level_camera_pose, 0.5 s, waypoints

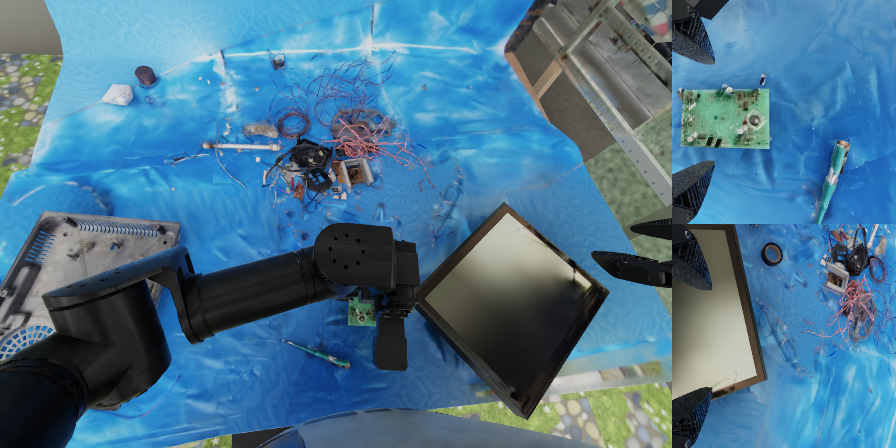R 480 388 165, -23 83 51, 88 -4 47, 92. L 129 638 104, 1 100 0, -100 1 5, 92. Camera 679, 8 91 41, 100 -9 0
R620597291477583551588496547092 L532659276501600500400501505092

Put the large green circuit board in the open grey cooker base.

L531673276500600500400500505092
